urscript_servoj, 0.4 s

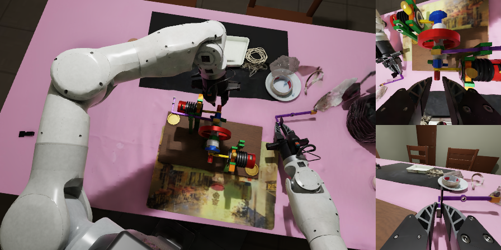R joints -36 -48 -1 -63 67 -15 7, 599 -138 41, 74 57 -36, 62 -78 6, 11. L joints -10 -62 22 -66 -18 -38 -69, 499 90 188, -10 -26 -96, -35 91 -21, 22. Camera 152 -5 960, 28 17 -95, 53 -85 0
servoj([-0.6290, -0.8426, -0.0132, -1.0983, 1.1650, -0.2653, 0.1284]) # right
rq_move(221) # right
servoj([-0.1800, -1.0835, 0.3906, -1.1531, -0.3086, -0.6545, -1.2008]) # left
rq_move(185) # left

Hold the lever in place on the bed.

servoj([-0.4983, -0.7713, -0.0935, -1.1921, 0.9299, -0.2097, 0.1226]) # right
rq_move(255) # right
rq_move(188) # left
